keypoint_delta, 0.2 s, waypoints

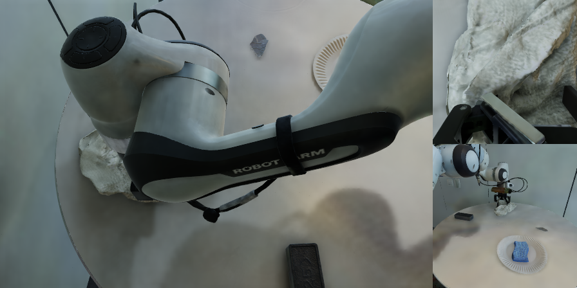R -121 591 239, 0 100 0, 1 0 -100, 74. Camera 616, 0 89 45, 100 0 0

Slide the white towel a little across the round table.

R501497502499500513499501486
